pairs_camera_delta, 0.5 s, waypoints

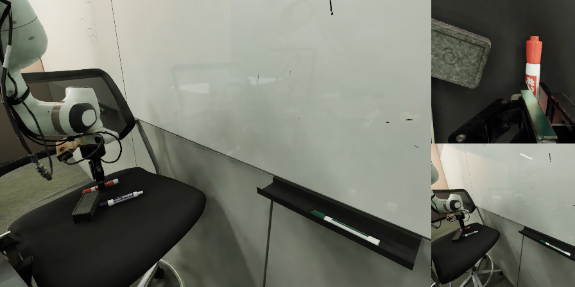R -417 148 832, 1 93 37, -56 -30 78, 17. Camera 310, -1 -93 -37

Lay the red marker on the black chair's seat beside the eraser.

position x=-1 y=+0 z=+0 rotation rx=+0.0 ry=-0.2 rz=+0.5 grip=+14
